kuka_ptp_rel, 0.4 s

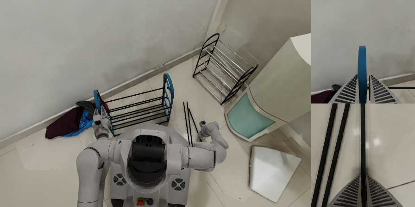R joints -33 -38 -43 -46 29 -38 20, 371 -416 20, 11 4 -99, 32 -95 0, 8. L joints 125 -3 -4 -163 -9 17 18, 331 360 539, 88 34 -34, 37 -93 0, 22. Camera -154 -24 1618, 46 2 -89, 8 -100 2

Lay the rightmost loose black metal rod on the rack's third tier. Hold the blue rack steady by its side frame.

R: PTP_REL {A1 -8.13, A2 -11.58, A3 8.47, A4 -26.54, A5 8.03, A6 -15.17, A7 -5.98}
R: GRIP(0.0)
L: GRIP(0.0)
